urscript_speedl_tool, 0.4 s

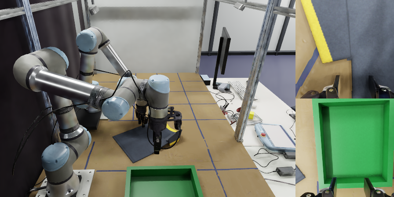R 38 613 684, 0 100 0, -1 0 -100, 46. L -44 887 1238, 0 100 0, 54 0 -84, 46. Camera 903, 0 48 88, 100 0 0

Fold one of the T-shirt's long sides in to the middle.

speedl(in_tool([0.000, 0.000, 0.000, 0.00, 0.00, 0.00]), a=5) # right
rq_move(122) # right
speedl(in_tool([0.000, 0.000, 0.007, 0.00, 0.00, 0.00]), a=5) # left
rq_move(121) # left
